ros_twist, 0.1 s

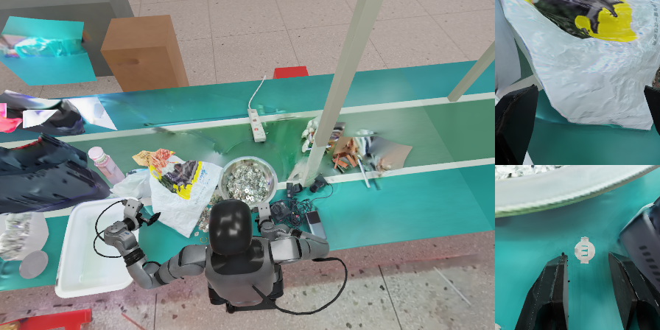R 229 -100 19, 67 6 -74, 10 -100 0, 30. L 224 348 183, 71 -41 -57, -47 -88 5, 80. Camera -187 -33 1151, 52 -1 -85, -6 -100 -2

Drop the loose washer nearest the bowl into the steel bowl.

right_twist: {linear: {x: 0.013, y: 0.000, z: -0.022}, angular: {x: 0.00, y: 0.00, z: 0.00}}
right_gripper: {position: 0.030}
left_twist: {linear: {x: 0.000, y: 0.000, z: 0.000}, angular: {x: 0.00, y: 0.00, z: 0.00}}
left_gripper: {position: 0.080}
